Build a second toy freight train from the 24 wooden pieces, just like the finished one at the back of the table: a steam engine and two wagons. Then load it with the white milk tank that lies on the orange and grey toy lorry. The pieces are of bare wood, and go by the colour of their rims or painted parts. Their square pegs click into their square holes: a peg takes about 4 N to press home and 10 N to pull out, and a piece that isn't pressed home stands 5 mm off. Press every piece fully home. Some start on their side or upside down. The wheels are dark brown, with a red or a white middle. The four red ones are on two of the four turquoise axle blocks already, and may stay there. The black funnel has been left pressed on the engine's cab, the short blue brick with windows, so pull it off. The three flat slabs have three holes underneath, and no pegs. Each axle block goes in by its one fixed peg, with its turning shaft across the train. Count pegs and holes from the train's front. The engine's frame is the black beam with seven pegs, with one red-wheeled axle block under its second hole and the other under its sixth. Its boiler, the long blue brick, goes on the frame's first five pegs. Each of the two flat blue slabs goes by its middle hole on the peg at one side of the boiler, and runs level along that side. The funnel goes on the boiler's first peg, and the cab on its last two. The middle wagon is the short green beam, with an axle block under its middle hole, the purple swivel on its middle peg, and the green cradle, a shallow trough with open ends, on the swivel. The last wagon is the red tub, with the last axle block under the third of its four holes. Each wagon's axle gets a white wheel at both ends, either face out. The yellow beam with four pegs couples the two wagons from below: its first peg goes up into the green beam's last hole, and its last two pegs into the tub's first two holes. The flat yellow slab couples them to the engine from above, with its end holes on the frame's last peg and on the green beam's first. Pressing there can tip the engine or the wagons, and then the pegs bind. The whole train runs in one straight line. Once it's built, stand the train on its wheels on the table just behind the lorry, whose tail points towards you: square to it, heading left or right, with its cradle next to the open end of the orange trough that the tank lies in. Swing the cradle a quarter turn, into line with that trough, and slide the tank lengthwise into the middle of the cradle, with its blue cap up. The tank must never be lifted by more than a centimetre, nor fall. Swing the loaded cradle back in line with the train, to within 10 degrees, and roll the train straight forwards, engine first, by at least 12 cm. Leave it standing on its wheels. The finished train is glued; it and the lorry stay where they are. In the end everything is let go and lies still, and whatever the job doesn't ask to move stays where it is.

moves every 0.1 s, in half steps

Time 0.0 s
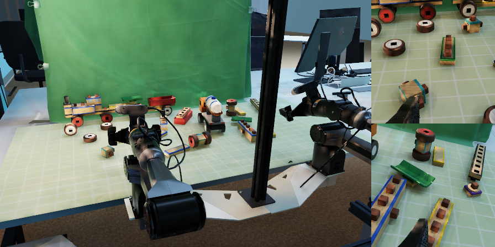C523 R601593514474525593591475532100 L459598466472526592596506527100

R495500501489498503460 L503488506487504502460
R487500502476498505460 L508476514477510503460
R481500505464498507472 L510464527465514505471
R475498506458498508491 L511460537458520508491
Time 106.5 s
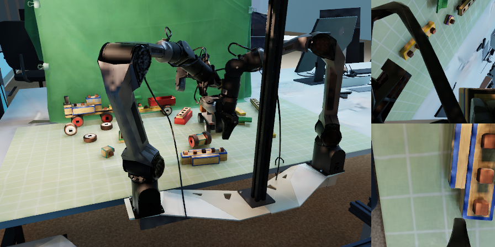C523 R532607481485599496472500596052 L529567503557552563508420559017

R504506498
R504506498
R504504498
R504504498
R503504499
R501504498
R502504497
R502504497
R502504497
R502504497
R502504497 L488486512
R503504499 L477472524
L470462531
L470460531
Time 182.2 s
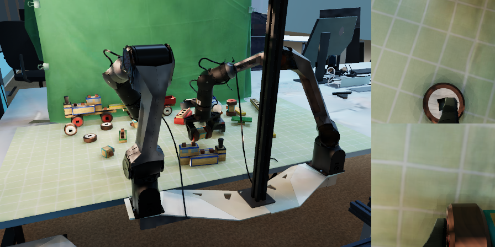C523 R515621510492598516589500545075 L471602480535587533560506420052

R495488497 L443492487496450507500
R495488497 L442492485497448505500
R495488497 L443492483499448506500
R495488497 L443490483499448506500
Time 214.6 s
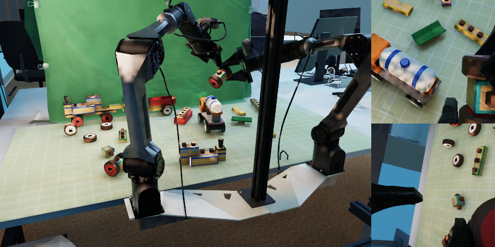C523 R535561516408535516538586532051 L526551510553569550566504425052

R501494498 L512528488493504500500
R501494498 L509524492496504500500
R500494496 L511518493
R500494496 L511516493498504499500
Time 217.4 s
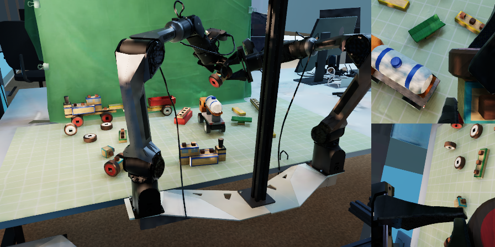C523 R535560516407534517538587532051 L532559510550569552565510424052

L505522519
L506522517
L504520514
L504520514
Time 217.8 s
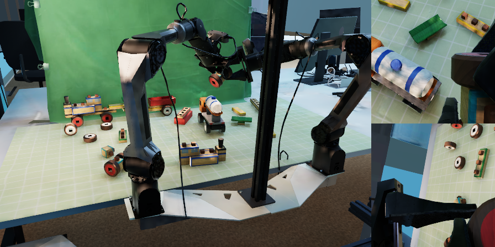C523 R535560516407534517538587532051 L533561511549570552565511425052

L504520514
L502518513
L498514511
L498512508
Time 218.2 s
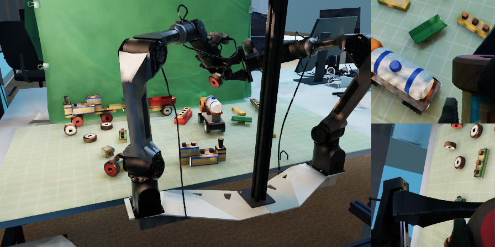C523 R535560516407534517538587532051 L533562512549570552565511425052

L498512508
L498510508
L496510507
L496510507
L496510507
L496510507
L496510507
L497510505
L498506503
L498502503
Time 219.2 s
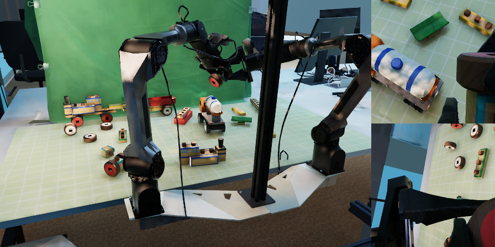C523 R535560516407534517538587532051 L533563512548570552565511425052

L499502502
hold
L497500505
L495502509
L495502509
L496498507
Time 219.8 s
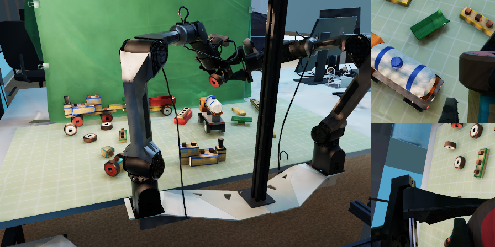C523 R535560516407534517538587532051 L533564513548571552565511425052

L497496505501498498467
L498496503501498498467
L499494502501500498480
L499496502501500498489
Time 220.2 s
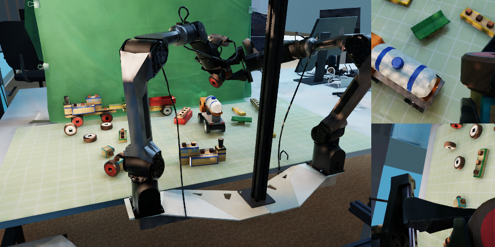C523 R535560516408534517538587532051 L533564513548571552566511425031

L499496502503500499489
L499496502501500498489
L499496502
L496496502
L499496502
L499496502
L499496502
L499496502
L499496502
L497496501
L497496501
hold
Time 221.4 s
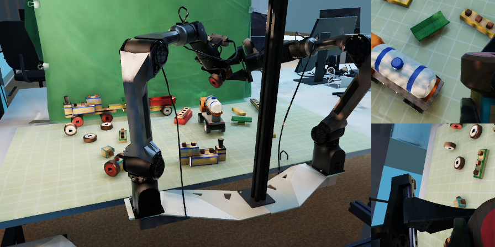C523 R535560516408534517538587532051 L533564513548571552566510425031

L499496502
hold
hold
R500500500500500500522
R500500500500500500522
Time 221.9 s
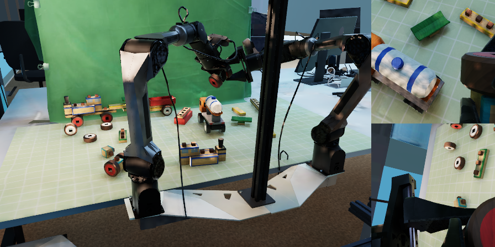C523 R535560516408534517538587532064 L533564513548571552566510425031

R500500500500498500515
hold
hold
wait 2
R516496496
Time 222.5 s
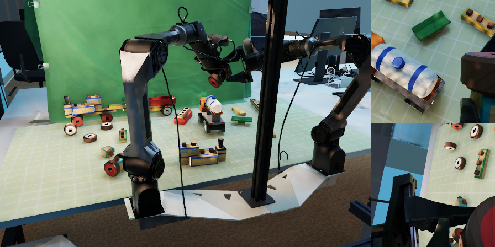C523 R536560516407534517538587532072 L533564513548571552566510425031

R529492494
R537490492
R527496490
R522500490
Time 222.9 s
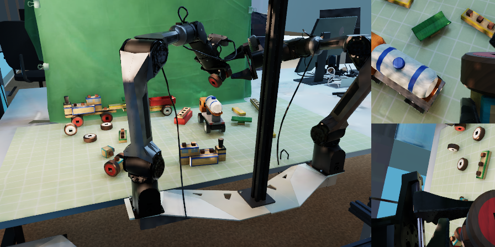C523 R540557516407532518536587533072 L533564513548570552566510425031

R522504490499500495500
R523504493
R521504491
R520504493
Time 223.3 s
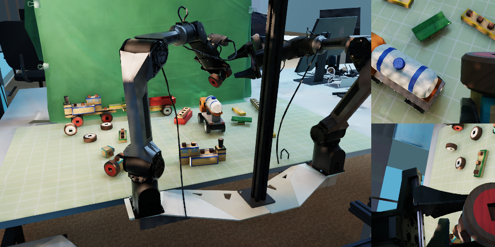C523 R543556515407533518537587533072 L533564514548570552566510425031

R518504492
R518504492
R513506494
R507508495
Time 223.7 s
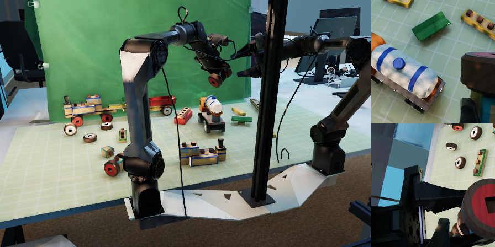C523 R545555514407533518537587533072 L533564514548570552566510425031

R503510495
R502510497
R502510497
R502510497
R502510497
R502510497
R502508497
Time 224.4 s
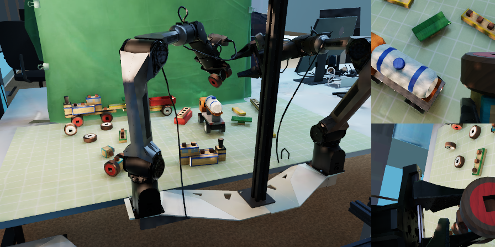C523 R546555514407534518538587533072 L533564514548570552566510425031

R502506497
R501504498
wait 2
R515490522502508501500
R531478546506518501500
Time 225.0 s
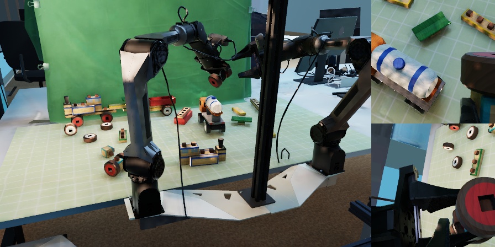C523 R547556516408534520539587532072 L533564514548570552566510425031

R531476546508518502500
R535466551511520502500
R542462555512522503500
R547458558512524503500
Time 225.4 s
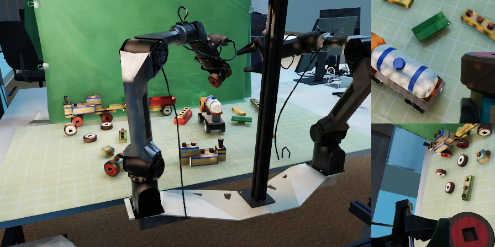C523 R553552524411532532542586530072 L533564514548570552566510425031

R550458557512524503500 L519524495497510510490
R554456555513524501500 L539546493493520517490
R540466539511518502500 L536546493493520517490
R522478522506510501500 L539562485490524522490
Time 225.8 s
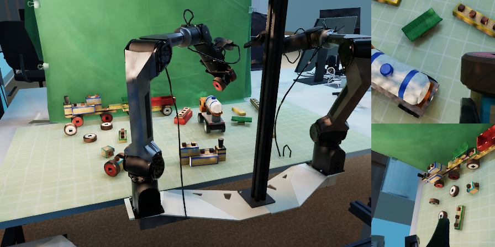C523 R561547532416530545545584529072 L537568514548574547560512421031

R508488507 L541568482489528523490
R502490504 L539562481490526522490
R501490503 L541568478487528522490
R501490503 L543572474489530523490
